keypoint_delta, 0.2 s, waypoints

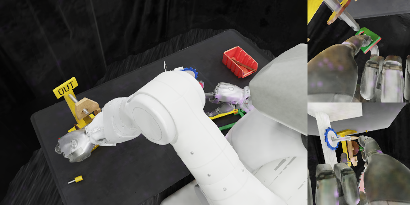R 208 830 533, -71 69 -13, 60 50 -63, 43, tips -49 -70 200, -47 -122 201, -24 -78 98, -3 -82 92, 18 -87 80. L -290 775 338, -42 89 18, -61 -13 -78, 5, tips -40 85 191, -40 96 190, -25 75 101, -5 77 96, 15 81 86. Camera 960, 1 83 56, 100 -1 0

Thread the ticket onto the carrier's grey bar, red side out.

R500500500497497503503502497t500500500i500500500 L500500500503501504497500496t500500500r500500500
